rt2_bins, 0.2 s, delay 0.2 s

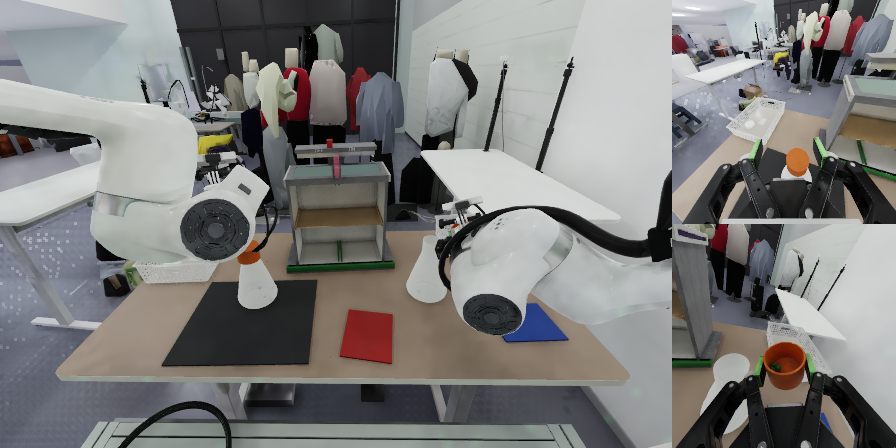R 496 -324 198, 95 -28 -16, -19 -89 42, 57. L 458 226 281, 87 37 -34, 39 -92 -1, 78. Camera -102 -43 547, 88 4 -47, 3 -100 -4

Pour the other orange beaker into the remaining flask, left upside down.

0 128 128 128 128 128 128 199 128 128 128 128 128 128 10
